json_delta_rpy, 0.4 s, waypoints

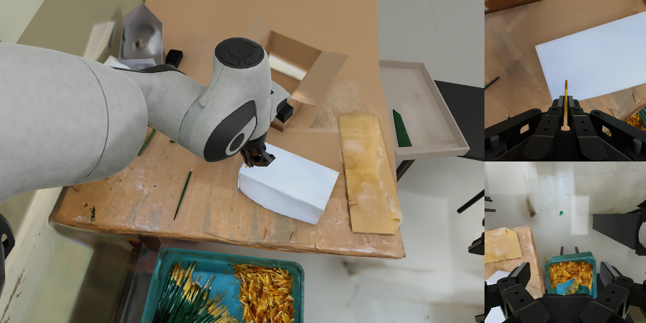R 336 -308 322, 0 -1 -100, -100 -1 0, 85. L 564 53 140, 8 -5 -100, -52 -85 0, 4. Camera 162 -22 816, 50 12 -86, 23 -97 0

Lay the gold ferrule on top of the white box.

{"left": {"position": {"x": 24.7, "y": -39.1, "z": -24.5}, "rotation": {"roll": -0.5, "pitch": 0.6, "yaw": -13.8}, "grip": 0.00}}
